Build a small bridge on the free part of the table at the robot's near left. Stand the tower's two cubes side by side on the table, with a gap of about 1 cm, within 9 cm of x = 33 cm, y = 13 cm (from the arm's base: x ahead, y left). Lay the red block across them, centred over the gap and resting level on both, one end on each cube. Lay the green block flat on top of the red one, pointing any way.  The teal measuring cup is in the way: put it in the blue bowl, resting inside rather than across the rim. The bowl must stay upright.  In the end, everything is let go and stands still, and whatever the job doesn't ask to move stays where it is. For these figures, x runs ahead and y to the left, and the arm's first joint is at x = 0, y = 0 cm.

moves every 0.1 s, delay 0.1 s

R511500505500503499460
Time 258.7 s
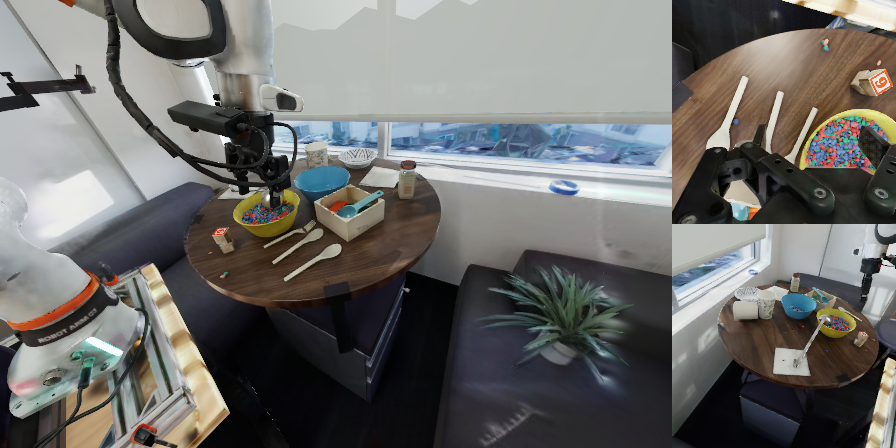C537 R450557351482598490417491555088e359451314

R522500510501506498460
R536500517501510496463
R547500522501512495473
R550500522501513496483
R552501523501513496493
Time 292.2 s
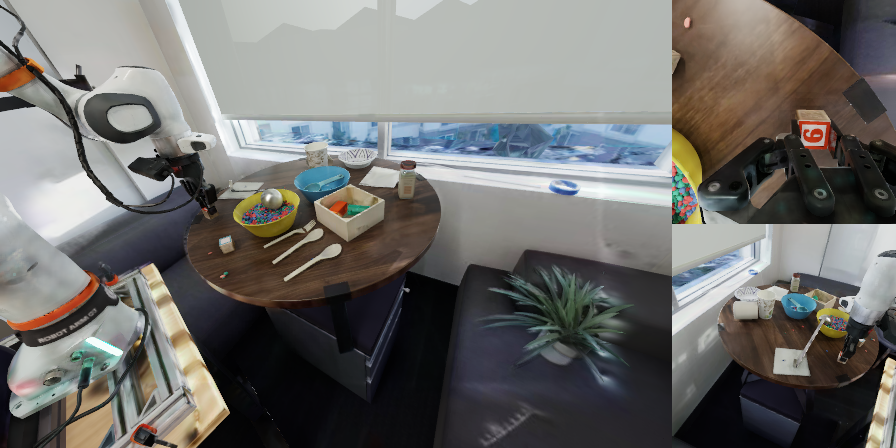C537 R393583391500600499416500554030e344452307

R496511505
R496512506
R496513506
R496512507
R497509507
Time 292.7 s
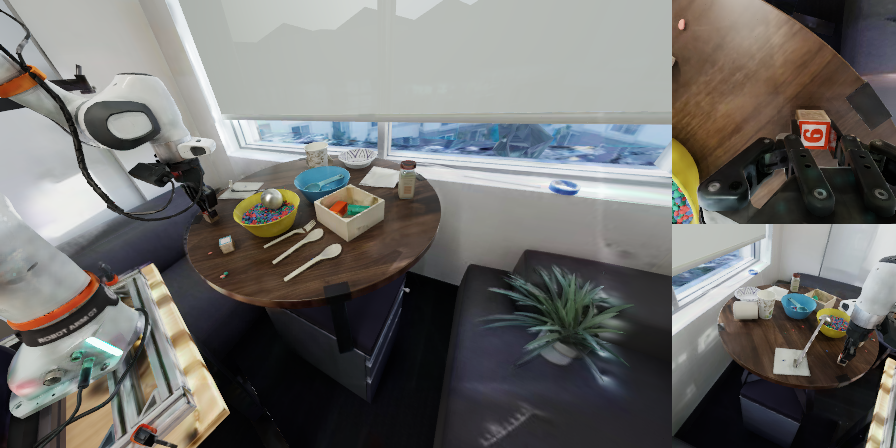C537 R393586390500600500416500554030e344452308

R497507507
R497505507
R497504507
R497504507
R497504506
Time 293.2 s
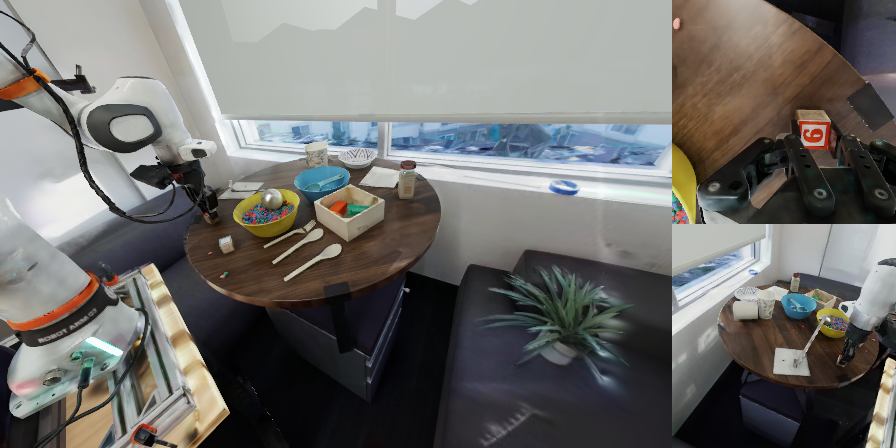C537 R392587391501600500416500555030e345451309

R498503505
R500501503
R500501502
R501501501
hold
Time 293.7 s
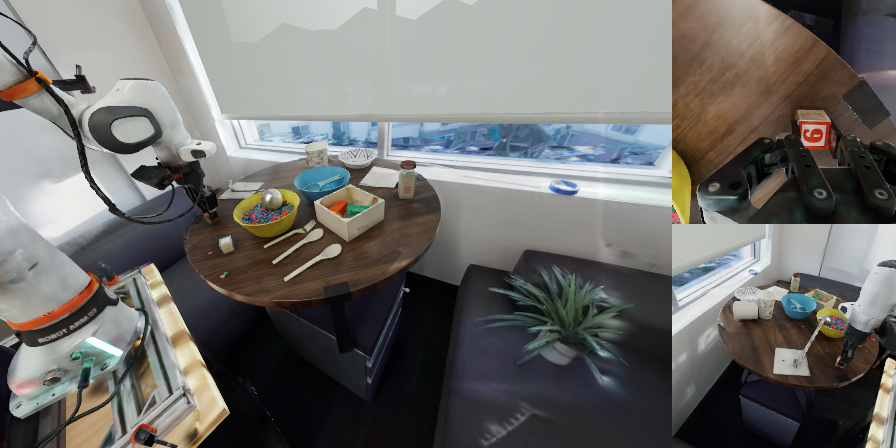C537 R392587392501600501417500555030e346451309

hold
hold
hold
hold
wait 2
R500501499499500500526
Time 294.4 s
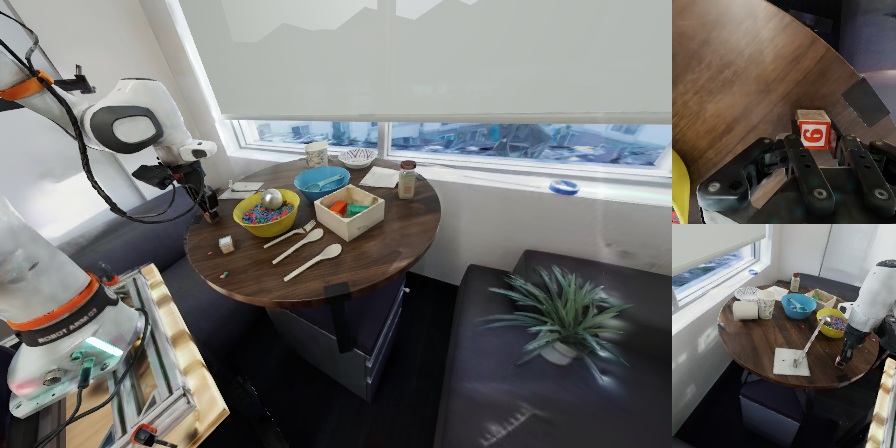C537 R392587393500600501417500555030e346451310

R500501499499500500526
R500501499499500500526
R501500499500499500518
R503486499500501500510
R503473499501502499500
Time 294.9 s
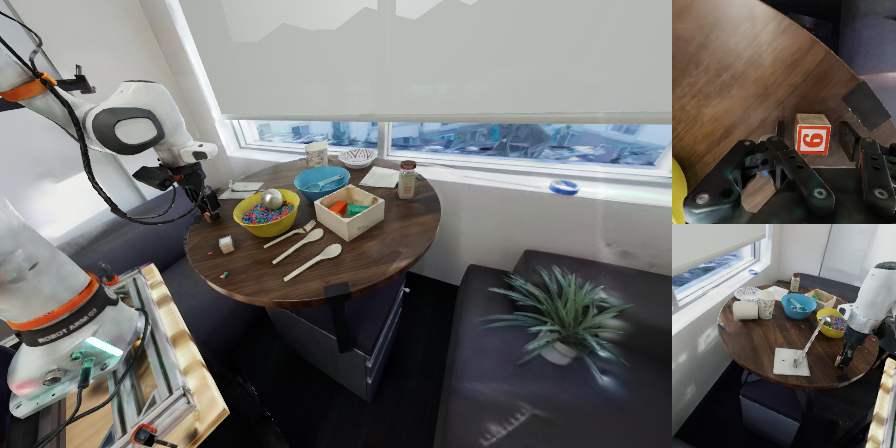C537 R392588392500600500417500556056e346451309

R510459488500509499500
R516449476500516499500
R523454463500519499500
R528464455500519499500
R527475453500517499500
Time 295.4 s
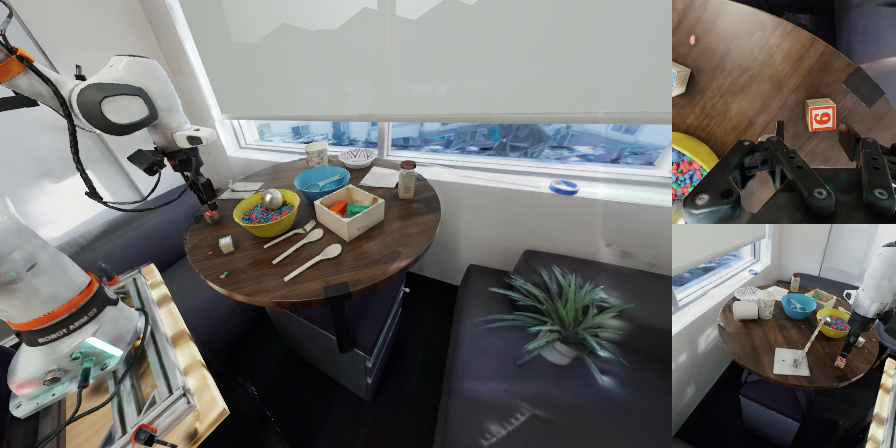C537 R398576388499600501428499569056e340453302

R527487450499517499500
R526494449498517499500
R524498450498516499500
R522500453498515499500
R519501457499514499500
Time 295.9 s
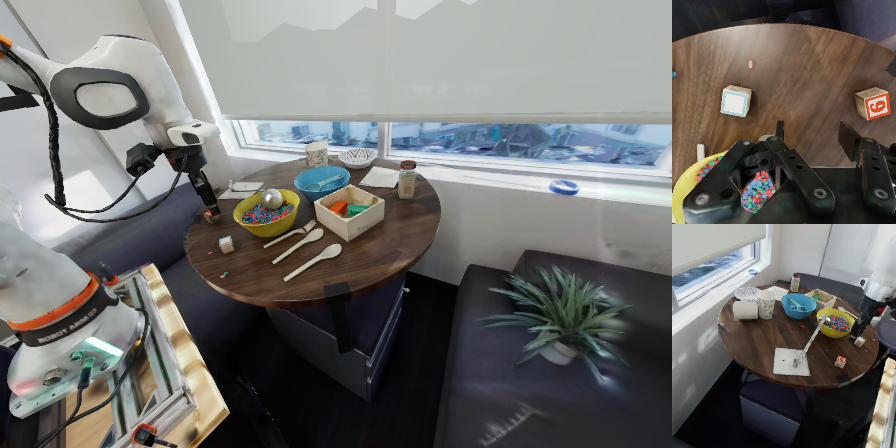C537 R409573374499600501444499583056e334456297

R516501461499512499500
R513501466499511499500
R509500473499508499500
R506501477499506498500
R505502480499504498500
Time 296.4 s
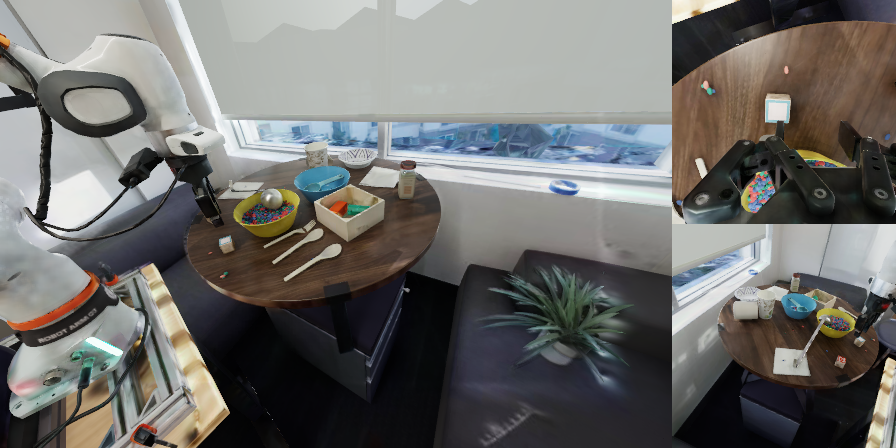C537 R415574365499600501455499589056e331456298

R504502482499503498500
R504503483499502498500
R505503484499502498500
R505503484
R505504485499502498500
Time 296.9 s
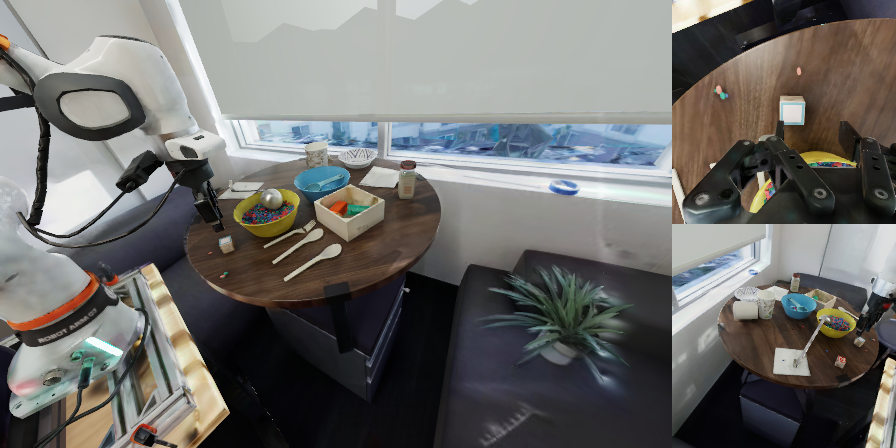C537 R417575361499600500458499591056e331456298

R504503487
R503503489
R502502491
R501502492
R501502492
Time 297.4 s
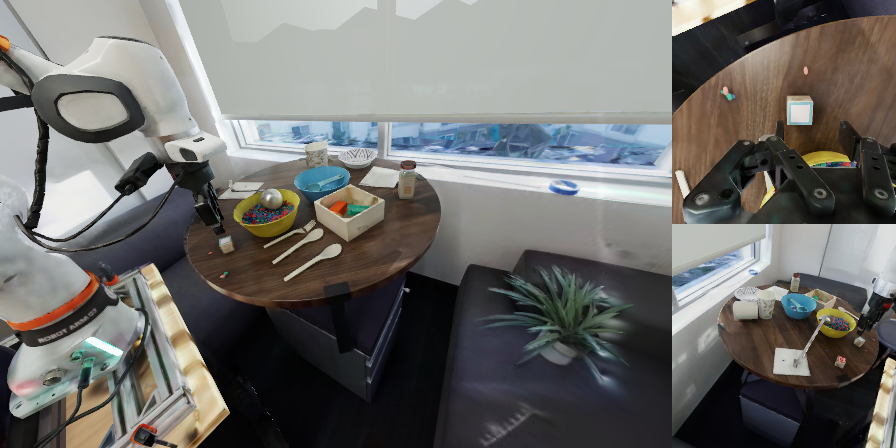C537 R418575360499600500459499591056e330456299

R501502492
R500502493
R500501496
R499499498
R499498499
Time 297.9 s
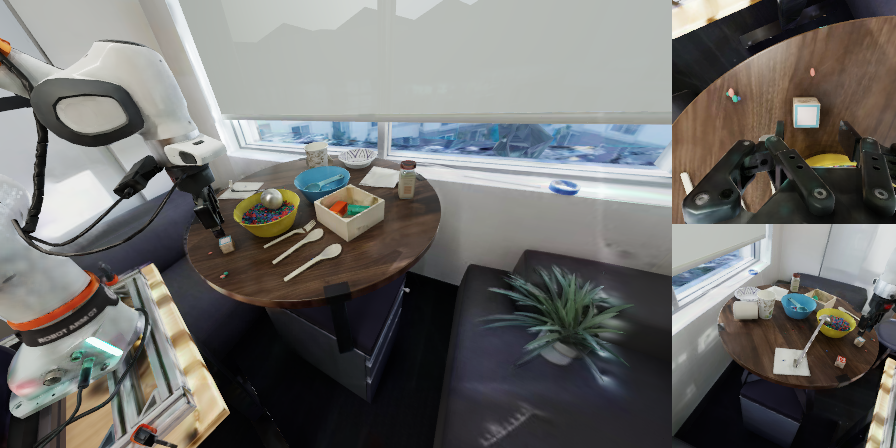C537 R418576358500600499460501592056e330456299

R499498500
hold
hold
hold
hold
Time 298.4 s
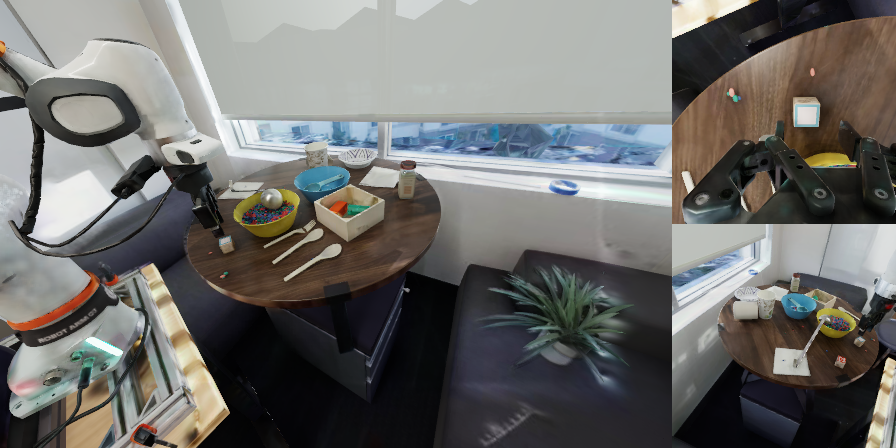C537 R418576358501600500460501591056e329457298

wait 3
R500510500500499501500
R499517500
R499522500500498501500
R500519501
R502518501
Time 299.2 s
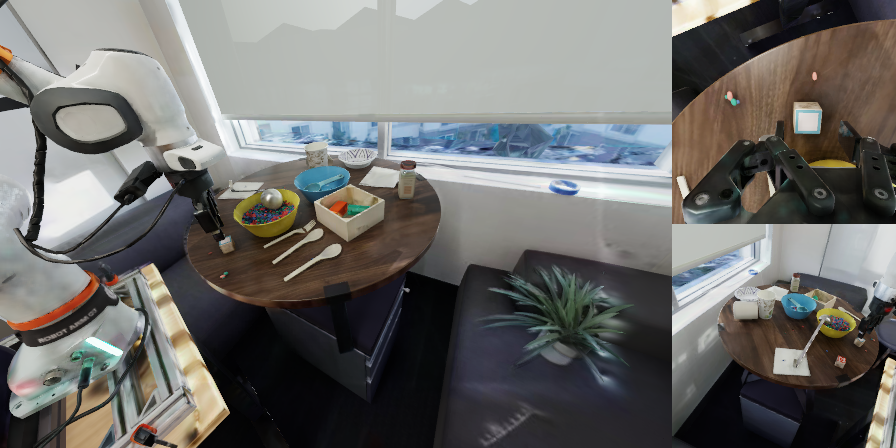C537 R417580357501600499458501591056e330456300

R503516502
R503515502
R502514501
R502513501
R502513501
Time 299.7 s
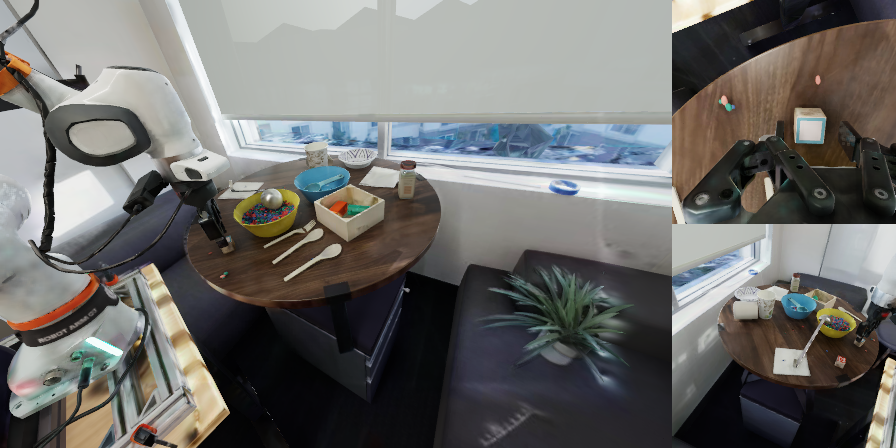C537 R417584357500600499457501590056e334454302

R503513501
R503510501
R503507501
R503505501
R503503501
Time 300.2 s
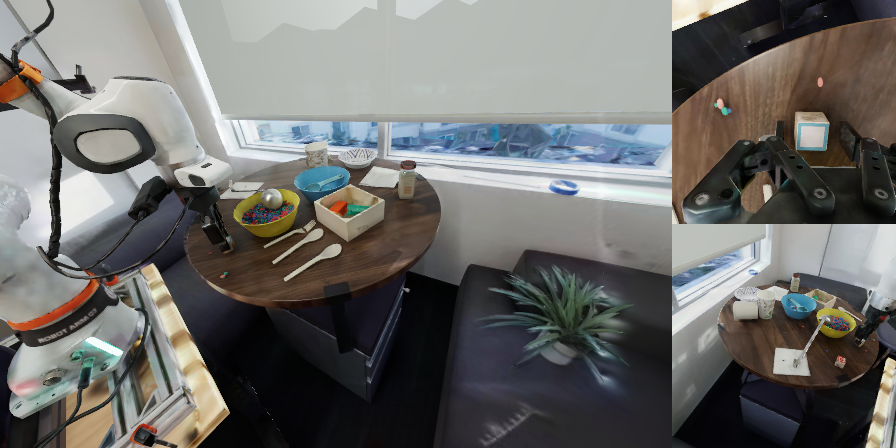C537 R417587357500600499457501590056e337453304

R502502501
R502501501
hold
hold
hold
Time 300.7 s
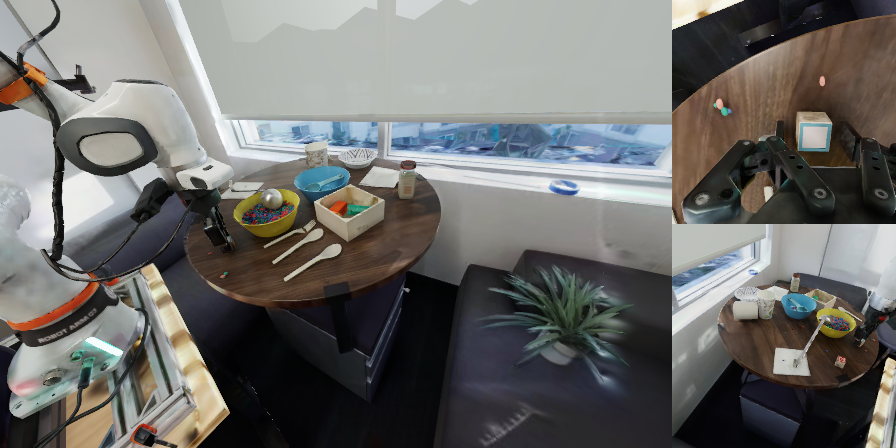C537 R417588357500600500458500591056e338453305

R500499502
R500499502
hold
hold
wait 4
R500500499500500500460
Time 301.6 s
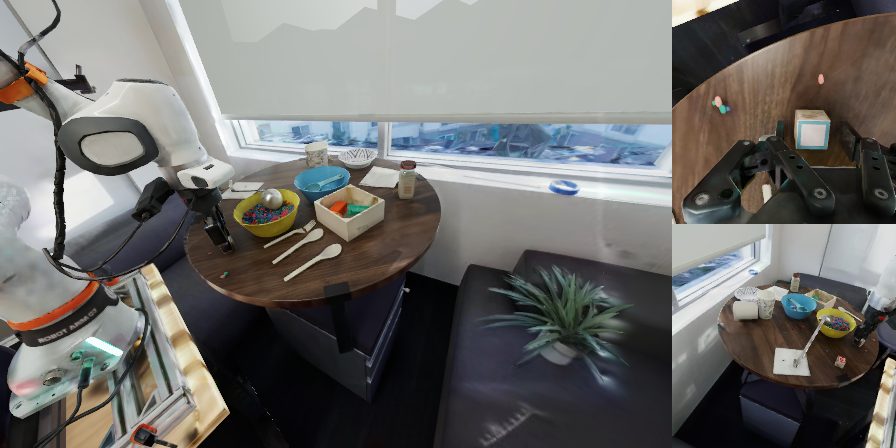C537 R418588358500600500457500590056e338453305

R500500499500500500460
R500499499500500500460
R499499500500499500460
R499499500500499500466
R499499500500499500470
